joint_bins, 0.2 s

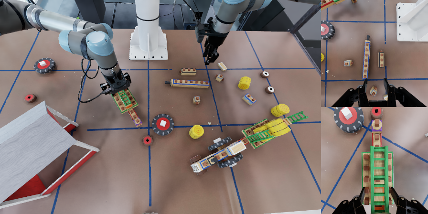R joints 31 -60 100 -90 109 38, 416 -160 79, 1 1 -100, 49 -87 0, 78. L joints -27 -93 -132 -88 -108 19, 283 308 171, 0 0 -100, -100 2 0, 55. Camera 803 5 700, -42 7 -90, 6 100 5

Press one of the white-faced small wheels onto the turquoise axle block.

128 128 127 129 128 128 198 128 128 128 128 128 128 163
